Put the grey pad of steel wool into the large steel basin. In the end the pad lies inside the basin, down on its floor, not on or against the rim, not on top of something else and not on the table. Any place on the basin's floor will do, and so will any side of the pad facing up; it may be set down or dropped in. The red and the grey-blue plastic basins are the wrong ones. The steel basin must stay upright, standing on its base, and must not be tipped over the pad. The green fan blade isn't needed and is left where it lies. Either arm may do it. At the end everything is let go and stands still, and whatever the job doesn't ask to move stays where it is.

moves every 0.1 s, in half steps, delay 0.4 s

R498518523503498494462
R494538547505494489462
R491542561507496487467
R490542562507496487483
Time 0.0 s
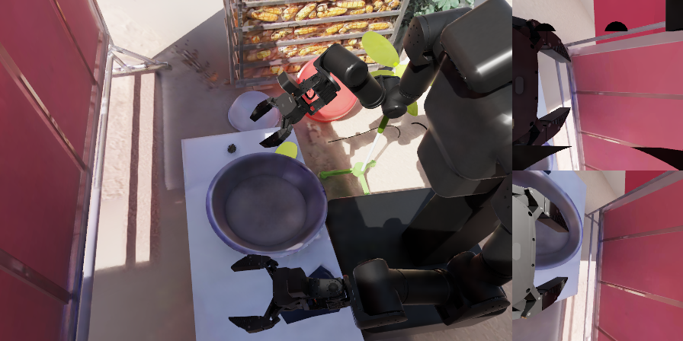C555 R499704427424561478473501596108e615694460 L483703306404527501501500600108e630699314

R490544560505494486500e481470571
R490542560507496487500e480466572
R488542564507496487500
R490544560507494487500
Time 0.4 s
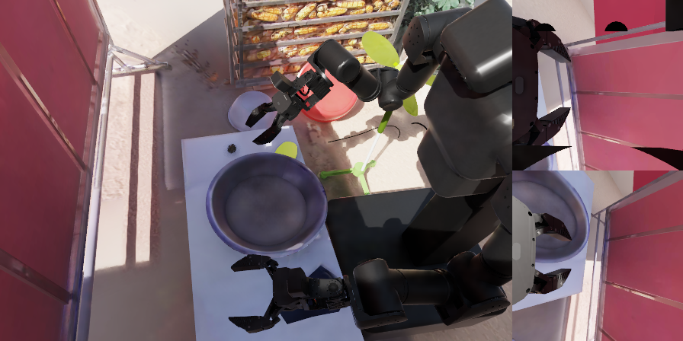C555 R499711435429567477470500595073e613691468 L483703306404527501501500600108e630699314

R488544558507496487500
R490546554508496486500
R488548555508494486500e473456551
R488544553507494487500e474454550
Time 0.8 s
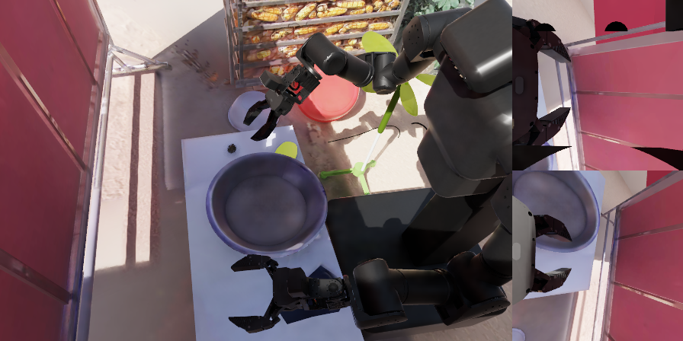C555 R497722448438575477465500594071e609684482 L483703306404527501501500600108e630699314

R490548554507494487500
R488550550505494486500
R488548547507496487500
R491528530504498493500
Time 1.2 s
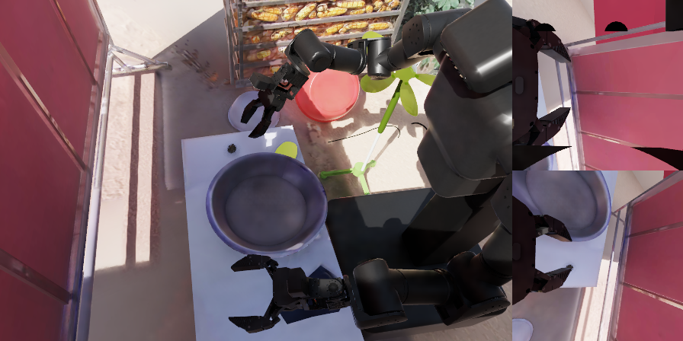C555 R495731458447582479461499592071e605677490 L483703306404527501501500600108e630699314

R492524517503498494500
R489526514503496494500
R490526513503496494500
R492522511503498494500
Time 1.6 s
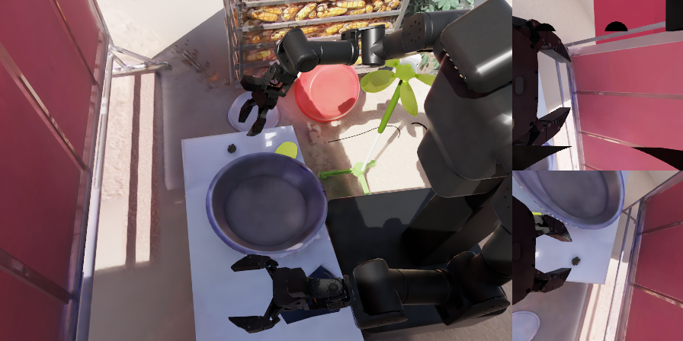C555 R493739466454587479458499591071e600672495 L483703306404527501501500600108e630699314

R492516509
R492512506501498499500
R494512506503498497500
R494512506
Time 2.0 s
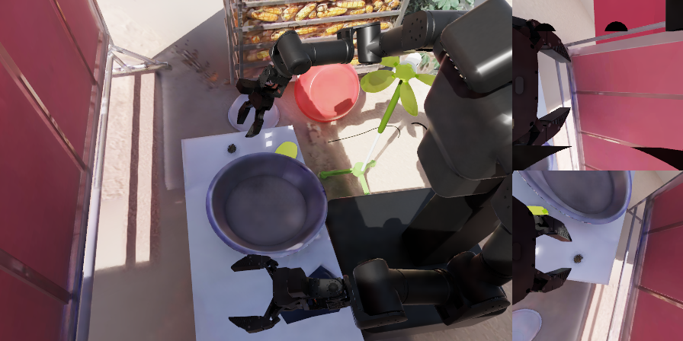C555 R492745469459589480456500590071e596670495 L483703306404527501501500600108e630699314

R493510507500500497500
R494510506
R496504504
hold
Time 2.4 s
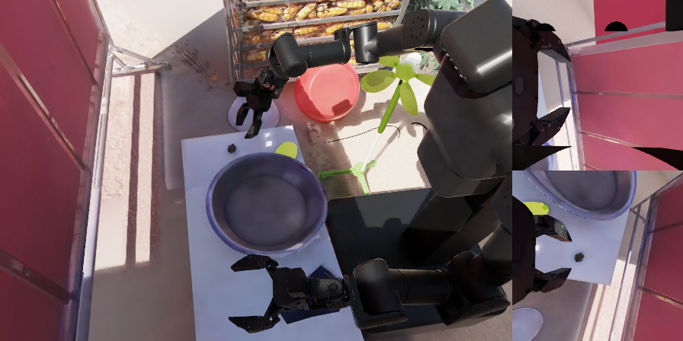C555 R491748470461590481455500589071e594669495 L483703306404527501501500600108e630699314

hold
hold
R484526493
R470550488501498499500
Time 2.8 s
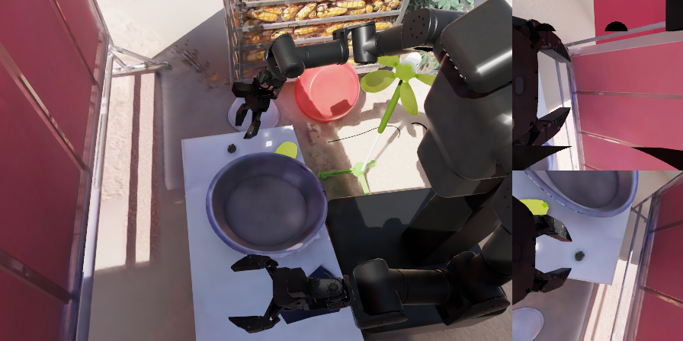C555 R490749471462590481455500590071e592669494 L483703306404527501501500600108e630699314

R473552482
R474542486
R477538489
R483534489
R484526490
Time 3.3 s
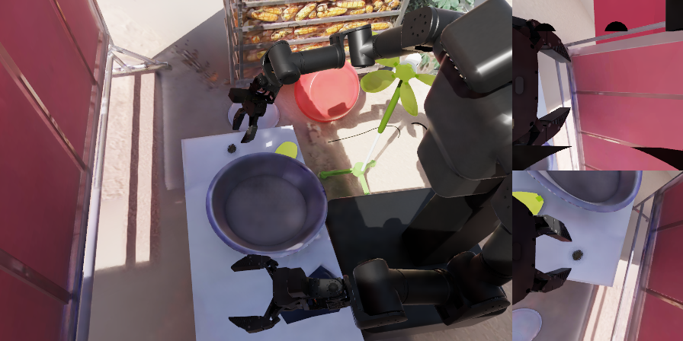C555 R486757470462591481455500589071e588671490 L483703306404527501501500600108e630699314

R490518493
R491514494
R491514494
R493512493
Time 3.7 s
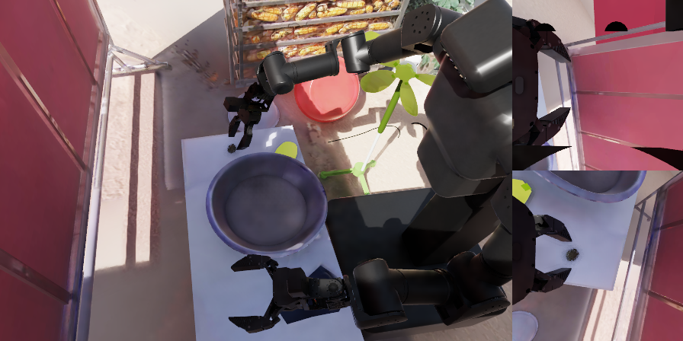C555 R483763468462591481455500589071e584672485 L483703306404527501501500600108e630699314

R493512493
R493512496
R493512496
R496506496
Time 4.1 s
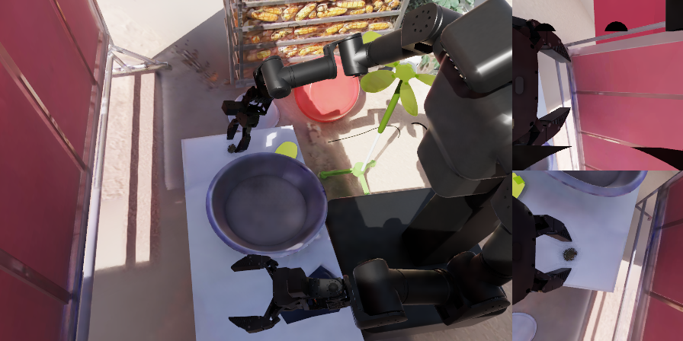C555 R481766468462591481455500589071e582673483 L483703306404527501501500600108e630699314

R499500496
hold
hold
hold
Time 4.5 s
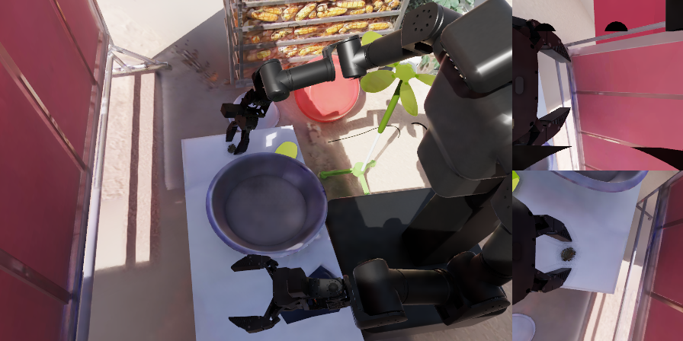C555 R480769467462591481455500589071e581673481 L483703306404527501501500600108e630699314

hold
R500500500500502500460
R500500500500502500460
R500500497500500500460
R500502500500500500460
R500502500500500500468
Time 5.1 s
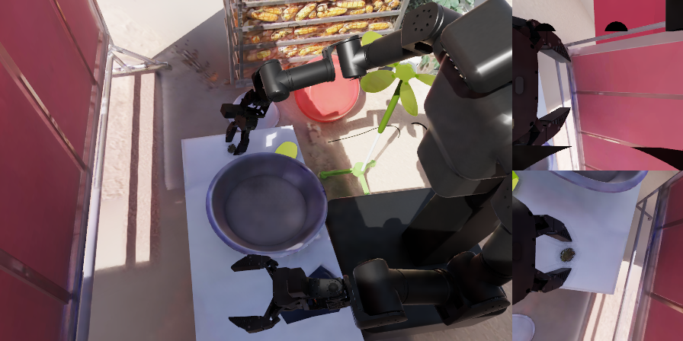C555 R480769467462591481455500589067e581673481 L483703306404527501501500600108e630699314

R500500500500500500469
R500500500500500500468
hold
hold
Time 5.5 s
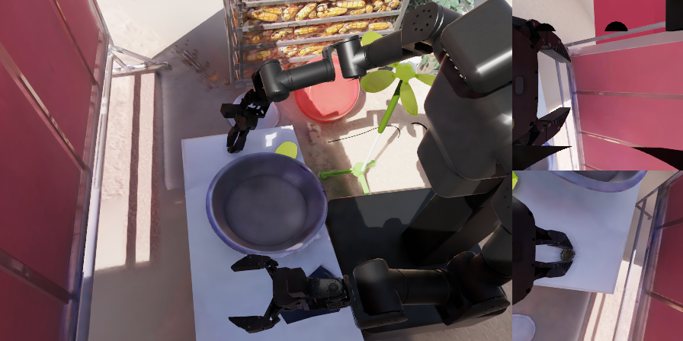C555 R480769467462591481455500589032e581673481 L483703306404527501501500600108e630699314

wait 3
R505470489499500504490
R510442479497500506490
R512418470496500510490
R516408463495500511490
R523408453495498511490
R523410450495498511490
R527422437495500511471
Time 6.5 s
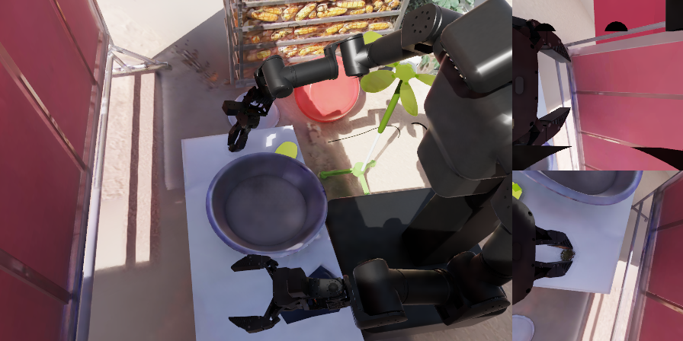C555 R482759463459589480456500590032e586674485 L483703306404527501501500600108e630699314

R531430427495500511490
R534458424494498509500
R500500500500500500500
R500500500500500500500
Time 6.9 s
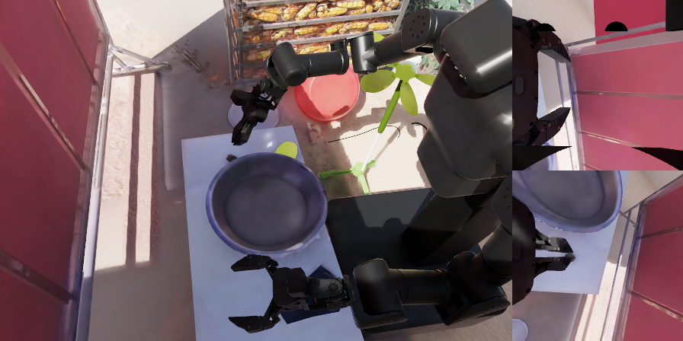C555 R486741452452585477456499590000e593675488 L483703306404527501501500600108e630699314

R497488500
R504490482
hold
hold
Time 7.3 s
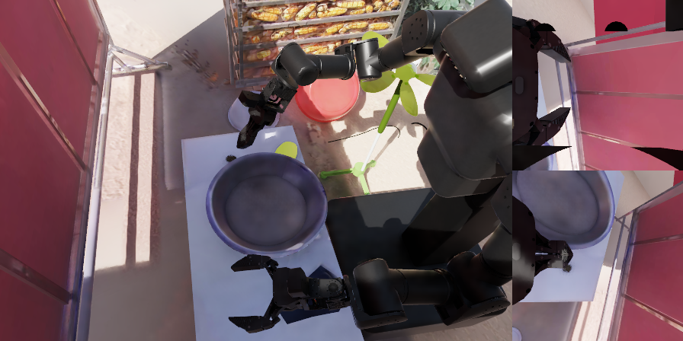C555 R489737447450583476456499590000e596678486 L483703306404527501501500600108e630699314

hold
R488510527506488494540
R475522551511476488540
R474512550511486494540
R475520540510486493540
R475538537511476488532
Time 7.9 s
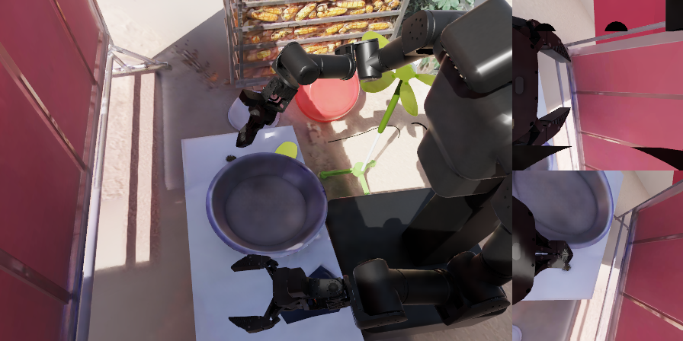C555 R490737444451583474453500588004e596677486 L483703306404527501501500600108e630699314

R478524540513484493521
R482532527510484493509
R478552523511476488500
R486538523510486490500
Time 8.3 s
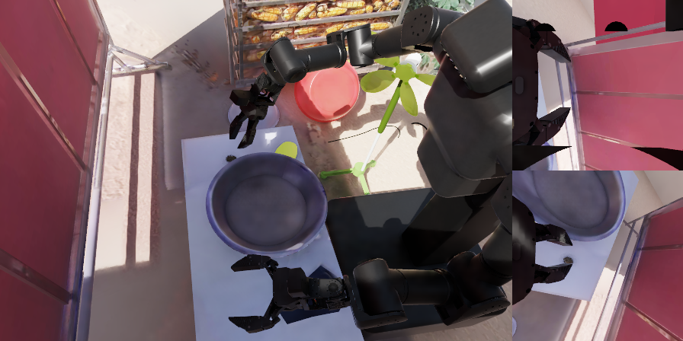C555 R485742452460588473441498580055e588669491 L483703306404527501501500600108e630699314

R487538507508484491500
R487552499510478490500
R494544500508484491500
R494534494507486493500
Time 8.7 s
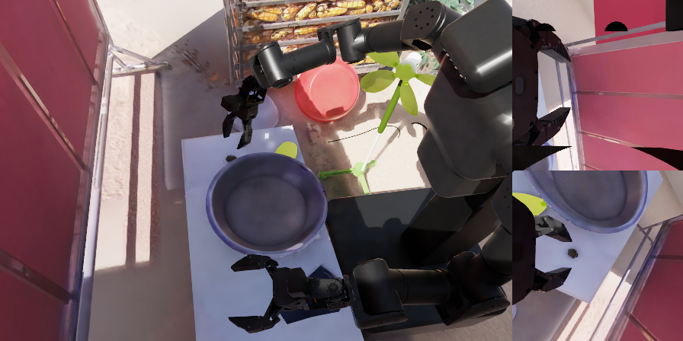C555 R482751458471593475430497571069e578664489 L483703306404527501501500600108e630699314

R494536494508486494500
R497536489507486493500
R498528493506488494500
R496514499503494497500
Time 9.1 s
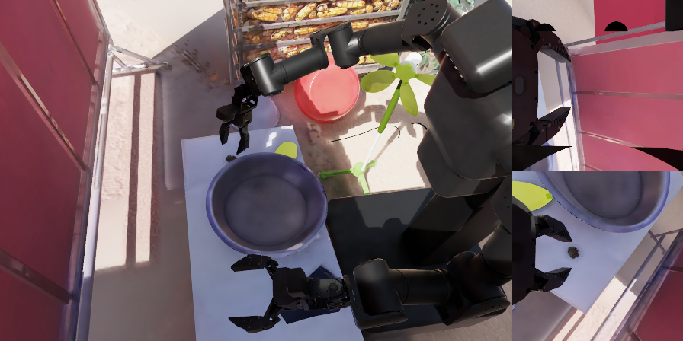C555 R480758458479595477421498562069e572664483 L483703306404527501501500600108e630699314

R497512497503496497500
R497512497503494497500
R498512493503494497500
R499512496503496497500
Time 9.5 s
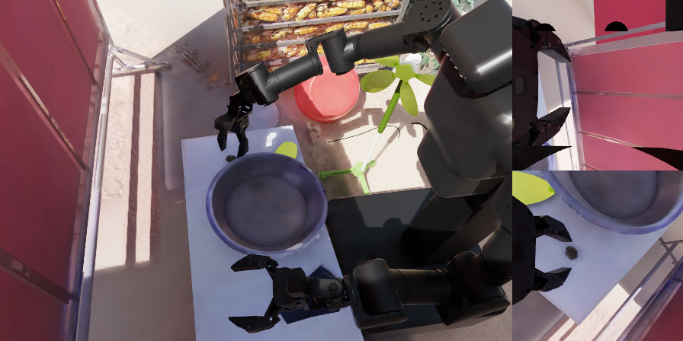C555 R480765456486597479416499554069e567664476 L483703306404527501501500600108e630699314

R500512494501494499500
R499512496503494497500
R499508499
R497502497
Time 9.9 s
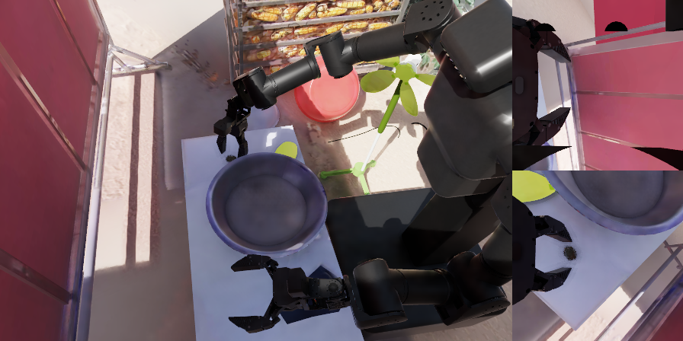C555 R480768456488597481414500552069e565664472 L483703306404527501501500600108e630699314

hold
hold
hold
R499498501501498501460
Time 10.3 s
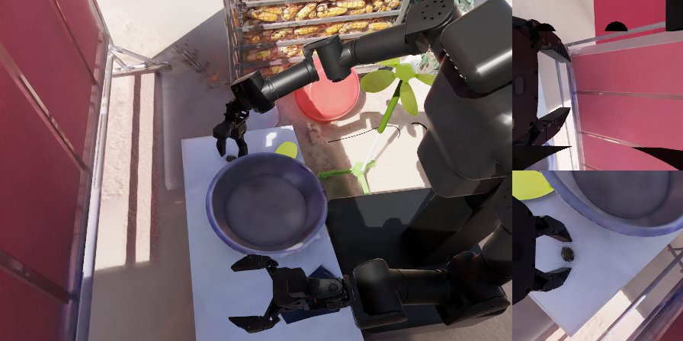C555 R480770455490598482413500549069e563664469 L483703306404527501501500600108e630699314

R499498501501498501460
R500500500500500500460
R501502501500500500460
R500500500500500500469
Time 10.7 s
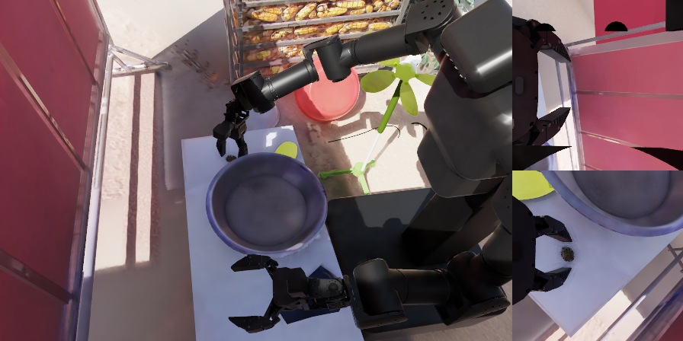C555 R480770455490598482413500549065e563664469 L483703306404527501501500600108e630699314

R501500499500500500470
R500500500500500500470
hold
hold
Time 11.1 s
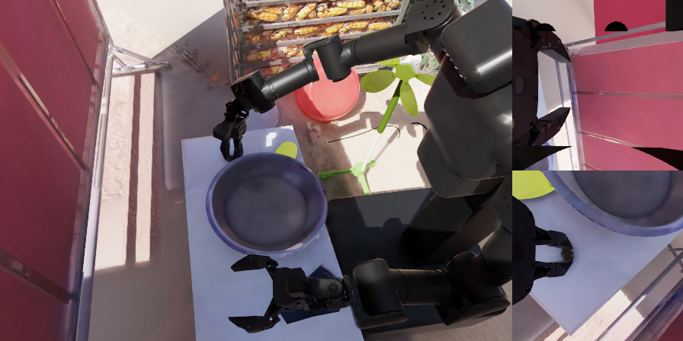C555 R480770455490598482413500549031e563664469 L483703306404527501501500600108e630699314

hold
hold
hold
R500464497496500501490
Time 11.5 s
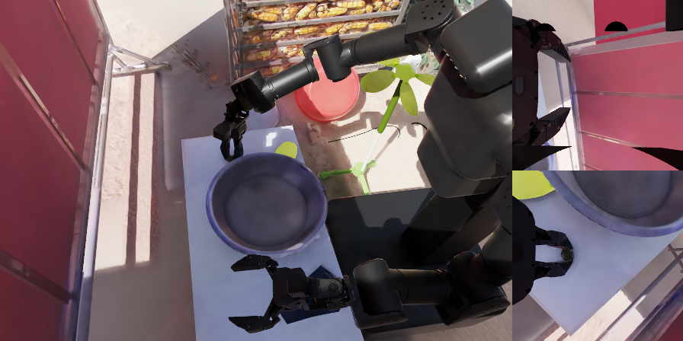C555 R480770455490598482413500549031e564664470 L483703306404527501501500600108e630699314

R501430496494500503490
R503402494494500506490
R508392483493498504490
R516392466492498506490
R522398454492500506490
R530430446493498504490
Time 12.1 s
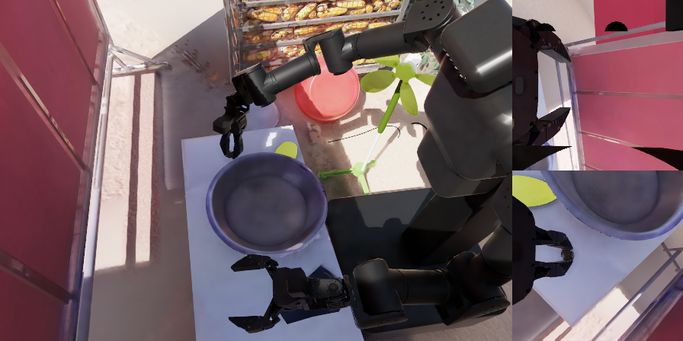C555 R480761454489597480413500549031e566662476 L483703306404527501501500600108e630699314

R529458442496498504490
R536474440496498501490
R522484460
R522500460496500501490
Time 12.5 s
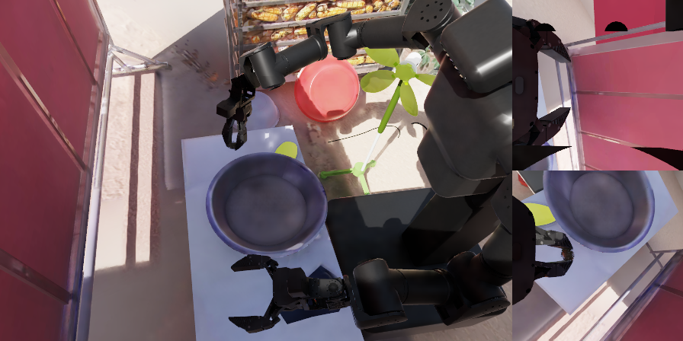C555 R484738446485595474413500549031e571658487 L483703306404527501501500600108e630699314

R530512449494502503490
R540516430493498502490
R528510457
R525518460497500500490
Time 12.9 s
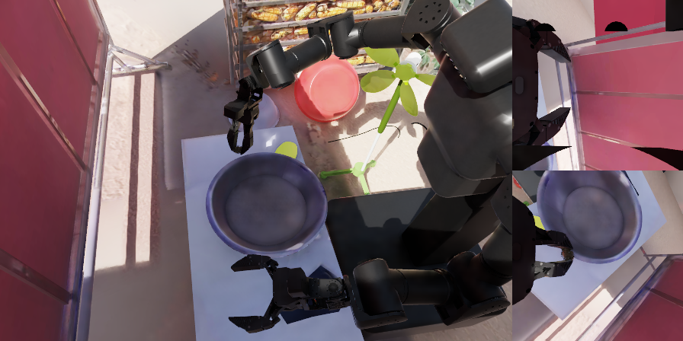C555 R489735437484595472413499549031e573659488 L483703306404527501501500600108e630699314

R526528453497502503490
R537534436493498502490
R528522460
R523526464
